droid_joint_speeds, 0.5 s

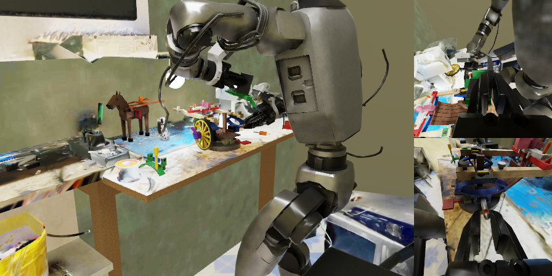R joints -11 -50 42 -6 30 -13 28, 203 -51 47, 34 86 -37, 93 -37 0, 13. L joints -80 94 -100 -26 -59 -31 -49, 146 48 193, -26 -92 -29, -94 30 -12, 6. Camera -363 749 302, 64 -71 -29, -74 -67 0

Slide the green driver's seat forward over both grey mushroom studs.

[0.00, 0.00, 0.00, 0.00, 0.00, 0.00, 0.00, 0.85, 0.19, -0.16, -0.06, 0.10, 0.02, -0.18, 0.13, 1.00]
